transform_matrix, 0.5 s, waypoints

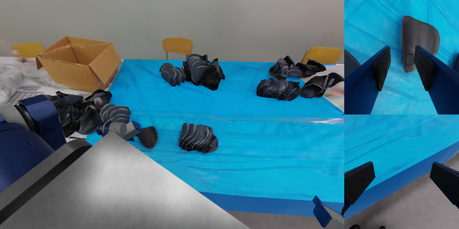R 578 -372 131, 75 3 -67, 3 -100 -2, 86. L 390 498 92, 48 11 -87, 79 -48 37, 34. Base. Head 35 49. Camera 105 36 855, 53 39 -75, 58 -81 -1
right matrix: 0.666 0.030 0.746 0.578 0.007 -0.999 0.033 -0.372 0.746 -0.017 -0.665 0.131; gripper: 0.086
left matrix: 0.379 0.794 0.475 0.390 0.871 -0.480 0.107 0.498 0.313 0.373 -0.873 0.092; gripper: 0.034
base: 0.000 0.000 0.000
head: 0.618 0.849

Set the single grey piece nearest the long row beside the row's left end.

right matrix: 0.665 0.030 0.746 0.578 0.007 -0.999 0.033 -0.372 0.747 -0.017 -0.665 0.131
left matrix: 0.379 0.794 0.476 0.412 0.871 -0.480 0.106 0.503 0.312 0.374 -0.873 0.054
head: 0.616 0.848
